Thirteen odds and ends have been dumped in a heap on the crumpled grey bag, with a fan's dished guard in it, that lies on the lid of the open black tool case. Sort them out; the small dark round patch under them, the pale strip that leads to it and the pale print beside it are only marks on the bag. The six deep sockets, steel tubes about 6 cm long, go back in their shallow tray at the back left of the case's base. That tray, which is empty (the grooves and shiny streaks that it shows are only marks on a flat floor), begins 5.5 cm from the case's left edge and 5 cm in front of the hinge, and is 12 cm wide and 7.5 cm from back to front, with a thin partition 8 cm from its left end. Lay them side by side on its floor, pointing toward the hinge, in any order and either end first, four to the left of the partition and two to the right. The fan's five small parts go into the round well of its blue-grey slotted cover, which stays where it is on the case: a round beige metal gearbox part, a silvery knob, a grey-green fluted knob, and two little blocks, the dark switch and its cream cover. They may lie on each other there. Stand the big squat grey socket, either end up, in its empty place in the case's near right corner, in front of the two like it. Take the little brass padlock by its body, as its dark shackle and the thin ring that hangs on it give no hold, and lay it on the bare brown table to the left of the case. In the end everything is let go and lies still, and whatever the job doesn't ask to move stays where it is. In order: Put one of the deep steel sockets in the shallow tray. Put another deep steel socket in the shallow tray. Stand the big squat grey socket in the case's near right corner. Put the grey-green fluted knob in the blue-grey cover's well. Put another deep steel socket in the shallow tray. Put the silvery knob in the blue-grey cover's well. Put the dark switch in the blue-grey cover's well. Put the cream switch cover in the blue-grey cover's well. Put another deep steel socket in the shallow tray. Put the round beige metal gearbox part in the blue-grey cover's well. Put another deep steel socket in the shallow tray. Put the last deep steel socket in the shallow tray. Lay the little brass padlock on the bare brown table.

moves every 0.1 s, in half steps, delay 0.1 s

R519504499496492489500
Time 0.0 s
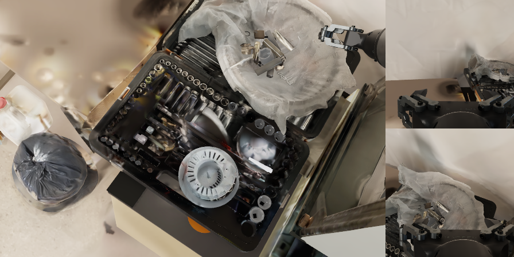C569 R594657357503581559599504489103e615561234 L419659318559525577580500440104e403665179

R535508497493484477500
R544508497491482471500
R543508496491482471500e460466518
R540504499492484475500e452460519
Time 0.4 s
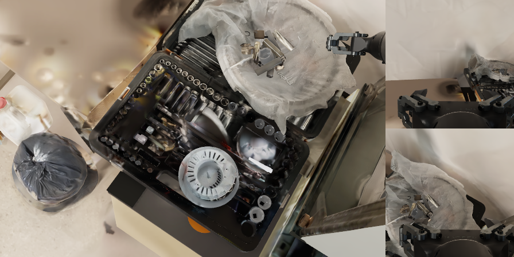C569 R601659356510583555599486503103e612559236 L419659318559525577580500440103e403665179

R540502499493486477500
R533502497495490483500
R516502498496496491500e466476512
R513502499497496493500e455470516
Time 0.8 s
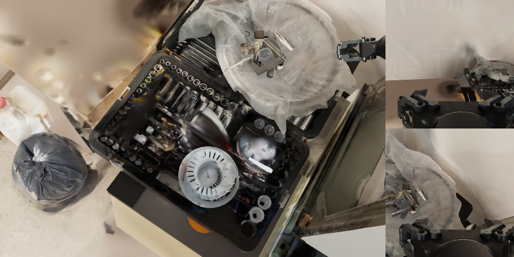C569 R607660355516583553596475511103e606555239 L419659318559525577580500440103e403665179

R518496501497494488500
R523500497497494488500
R516502498496494491500
R516502498496494491500e458478514
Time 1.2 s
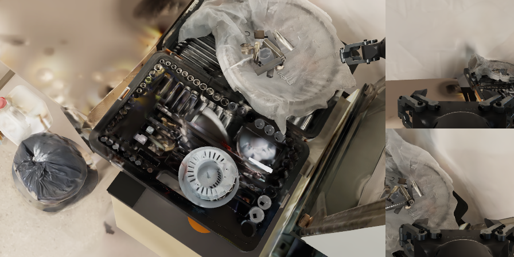C569 R610660355520583552593468516103e600551241 L419659318559525577580500440103e403665179

R515502500497494493500e451476517
R513496501500498494500
R511496500
hold
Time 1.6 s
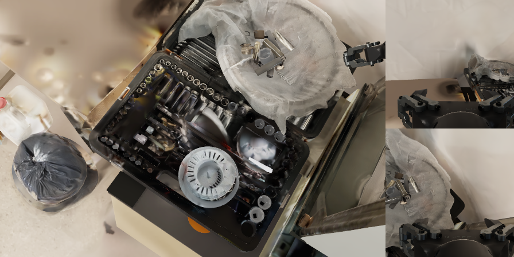C569 R612660355522583552592464519103e595548243 L419659318559525577580500440103e403665179

hold
hold
L523506508497502503493
L545510514494504507493
L566510519494506507483
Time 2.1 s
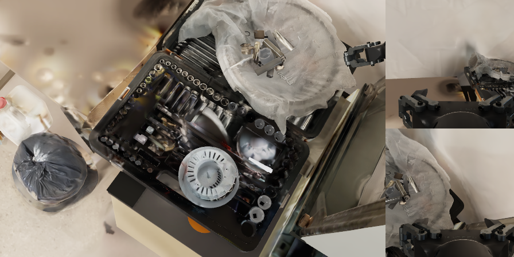C569 R612660355522583552592464519103e594548243 L423661320559528576579500439098e401664180

L570510519493506509487e469478508
L575512520493508509491e459468510
L553512509494506507500
L551512510494506507487
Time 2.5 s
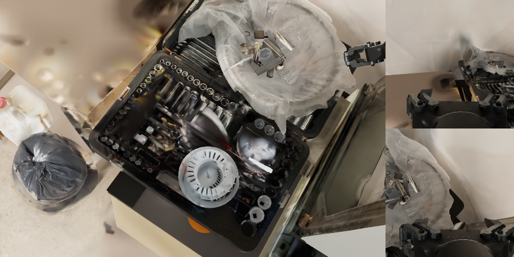C569 R612660355522583552592464519103e594548243 L435663323560535572577501436085e395660183

L561514519492506507488e458472525
L575510520493506509491e447464534
L551514508494504507500
L553510509493506505487
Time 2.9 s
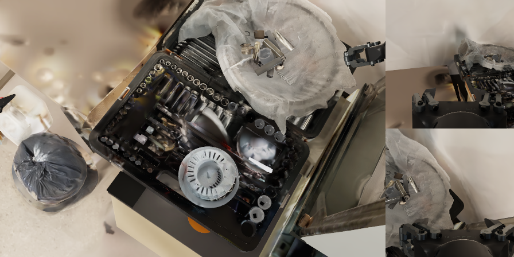C569 R612660355522583552592464519103e594548243 L447666327559541569575503434073e387656189

L561514519492506507488e450466552
L575508520495508509492e440454565
L549514509494506507500
L549512509493506505487
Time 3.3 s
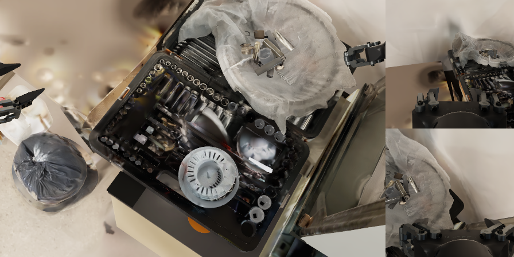C569 R612660355522583552592464519103e594548243 L457668330559547565573503432061e379650198

L559512517492506507487e456460578
L572512519493508509491e448444596
L549514510494506507500
L548512511495506504487
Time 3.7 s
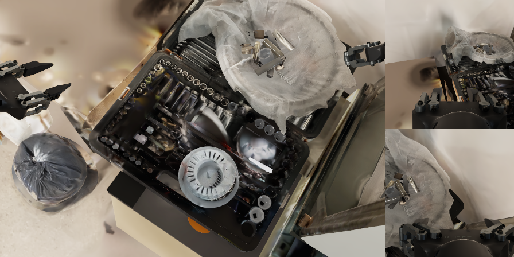C569 R612660355522583552592464519103e594548243 L468671334559553560570503429049e371643214

L557512518494506507487e468432599
L566514521493508509491e465396624
L544514513494506507500
L542514513494506507488
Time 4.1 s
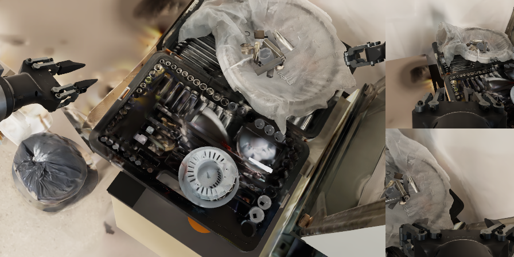C569 R612660355522583552592464519103e594548243 L481674337560559554566502425036e367625237

L556514521492506507488e507360624
L562514525493506509492e531320643
L538518515495504509500
L535518516495504509500
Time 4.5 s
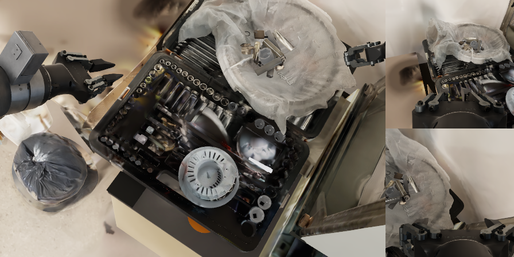C569 R612660355522583552592464519103e594548243 L492676340559564549563502422025e372600259

L556516521494506507500
L562516525495508509500
L540514519494506507500
L540510520495506504500
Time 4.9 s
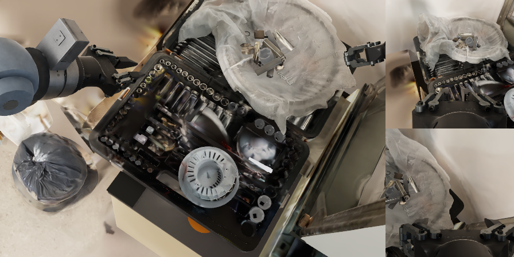C569 R612660355522583552592464519103e594548243 L503679343558569543559501419025e385584276

L556514521491506506500
L566514525492506507500
L545510521496504506500
L542512520495506504500
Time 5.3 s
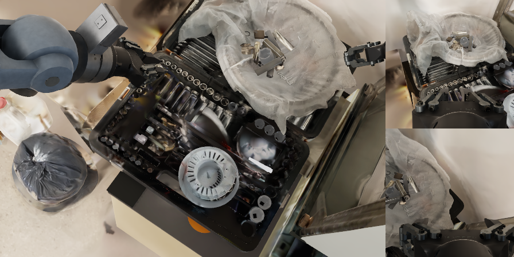C569 R612660355522583552592464519103e594548243 L514681346557573537556499417025e396579287

L556514521493506505500
L564512526493506505500
L544508519495506504500
L543510522495504504500
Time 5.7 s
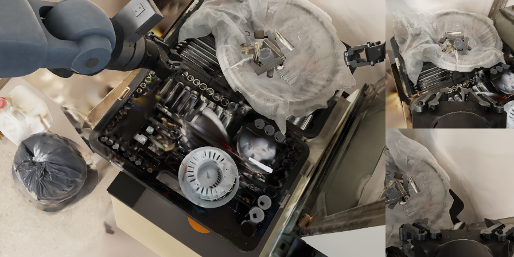C569 R612660355522583552592464519103e594548243 L526684350556577531552496414025e411577296

L556514523493506505500
L568514525493508505500
L544508523495504504500
L544508523494504502500
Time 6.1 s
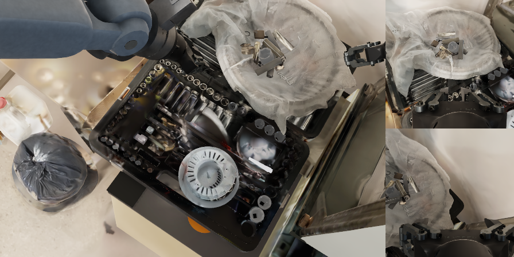C569 R612660355522583552592464519103e594548243 L537687353555580524548494412025e424577302

L557512525493504503500
L567514527493506505500
L546506523
L544508523496504501500
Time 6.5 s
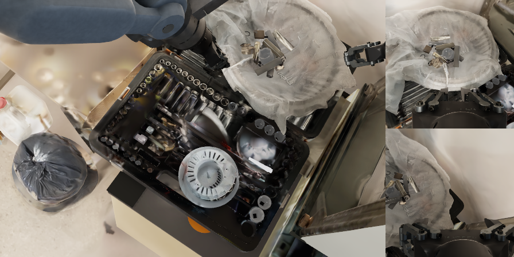C569 R612660355522583552592464519103e594548243 L547689356553583518544491411025e436579306

L556516521493506503500e581508513
L562518525495506504500e589510512
L536512526
L525518520497500503500
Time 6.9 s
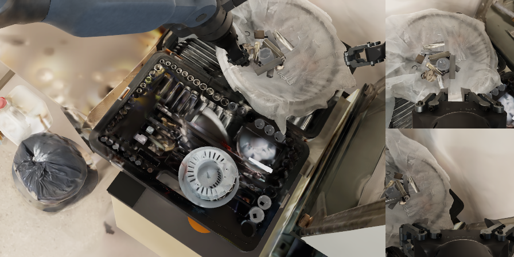C569 R612660355522583552592464519103e594548243 L559692360552584513541489409025e450582309

L526522511494502502500
L525520509
L518516512498502501500
L517512506e530508501
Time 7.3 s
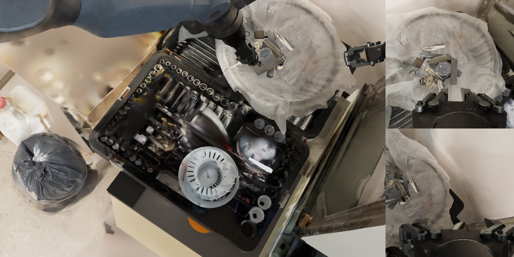C569 R612660355522583552592464519103e594548243 L564696361551585509539487409025e457585310

L514510507e525506499
L507508506499502503500
L508508503
L509510505
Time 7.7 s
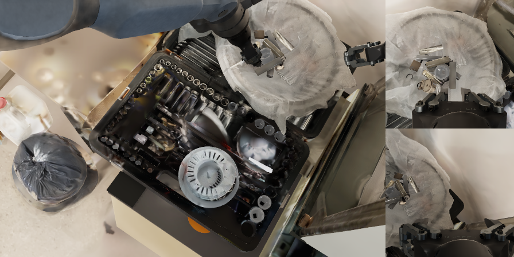C569 R612660355522583552592464519103e594548243 L566697362551586508538486409025e461587310

L508510503
L505508502498502501500
L503506501
L499504503
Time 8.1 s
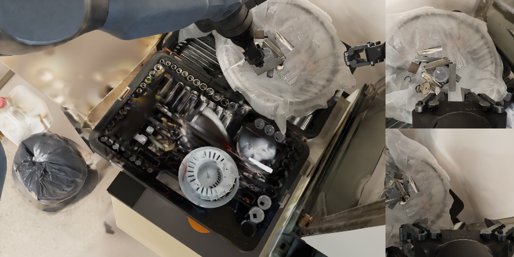C569 R612660355522583552592464519103e594548243 L568699362551586507537486408025e464589310

hold
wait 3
L509520501
L519534503
L520536501
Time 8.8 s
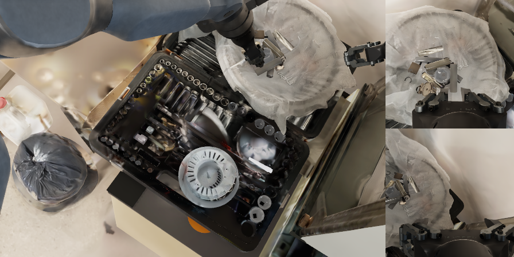C569 R612660355522583552592464519103e594548243 L569701362550586507537486408025e465590310

L510518504
L509512505
L509514505
L510516503
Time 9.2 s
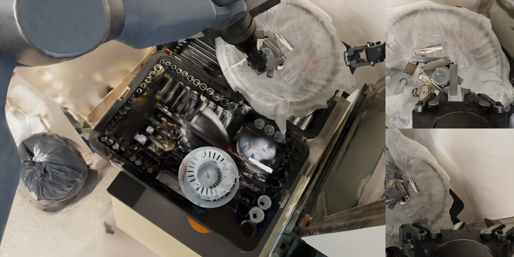C569 R612660355522583552592464519103e594548243 L571706363550586507538486408025e468594310

L508514503
L508510503
L507510501
L508508503e499518503
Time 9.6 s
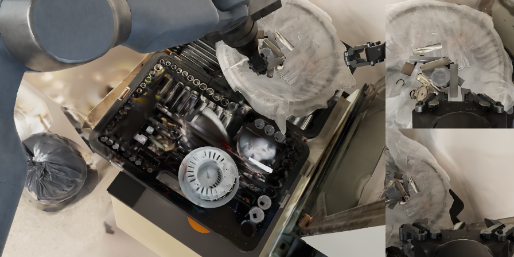C569 R612660355522583552592464519103e594548243 L573709363550586507538486408025e470597311

L506510504e497520503
L505506502
L501500504500498500483
L503498501500500500483
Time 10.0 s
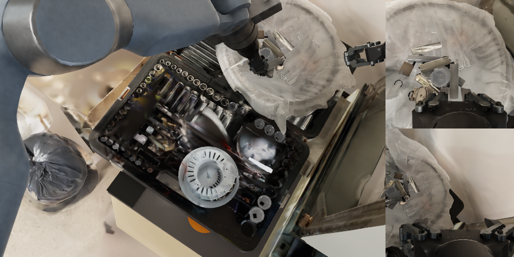C569 R612660355522583552592464519103e594548243 L573711363550586507538486408022e470600311

L504498500499500498489
L503498501499500498492
L503498501502500499492
L503496501502500499492
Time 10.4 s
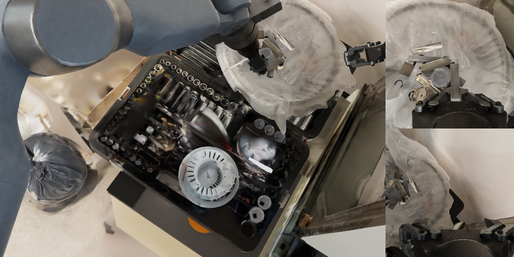C569 R612660355522583552592464519103e594548243 L574711363550586507538486408016e470600311

hold
hold
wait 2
L500492500
L500486500
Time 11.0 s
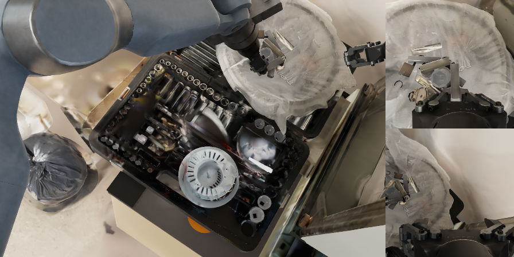C569 R612660355522583552592464519103e594548243 L574710363550586507537486408016e470599311

L501472502
L498462501498498501490
L484434498499494503490
L468410496500490504490
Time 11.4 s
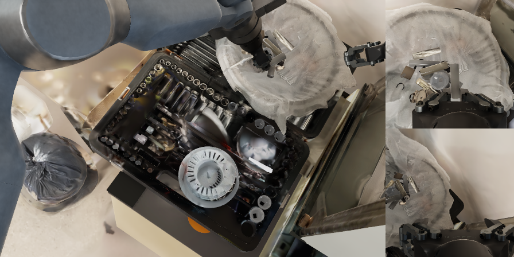C569 R612660355522583552592464519103e594548243 L573704363550586507539485409016e468595310

L450406488502488506490
L434418479503484507490
L428450471501484508490
L436468470500488506490
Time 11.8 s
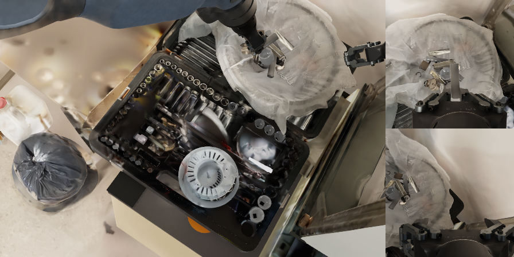C569 R612660355522583552592464519103e594548243 L560684362545588515552489415016e455578307

L437478471499488507490e467438472
L462486485500492504490e495448476
L455498490503490507490
L435510483499484509490
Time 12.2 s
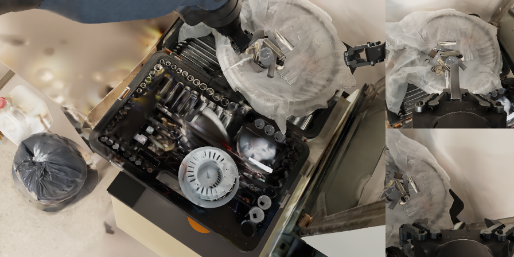C569 R612660355522583552592464519103e594548243 L550681358540590519559490420016e448568303

L425510480500482511490
L432520482500482511490e487466479
L435532478497484510490e496474484
L431538483496484512490
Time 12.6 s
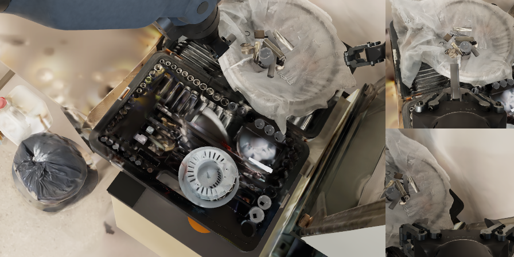C569 R612660355522583552592464519103e594548243 L538684356533592523569493428016e445564300

L457524489497490508490
L464528491499492507490
L453542491497486510490
L440554485494486513490
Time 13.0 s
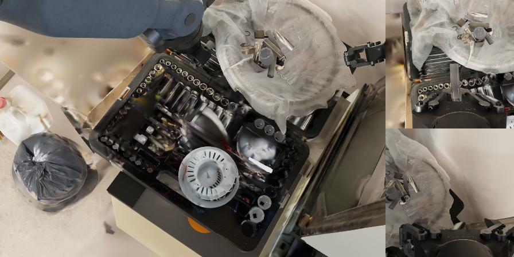C569 R612660355522583552592464519103e594548243 L529690354525594524575496434016e443563300

L461538490495492509490
L468542491494492507490e493524514
L462554491493490509490e495534519
L461562488491490510490
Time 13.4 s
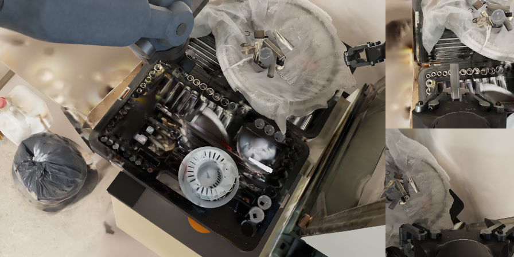C569 R612660355522583552592464519103e594548243 L519700351517596521581499441016e443566302

L474542493494494507490
L480538499496496506490
L485538500496496506490
L486538497494496507490e500536517
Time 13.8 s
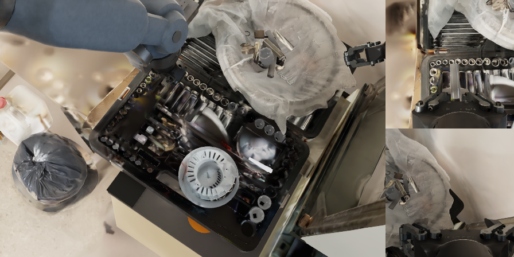C569 R612660355522583552592464519103e594548243 L516707350513598518583499444016e444571304

L487530501496496506490e493534516
L494522500497498503490
L495518498
L496516500497498503490
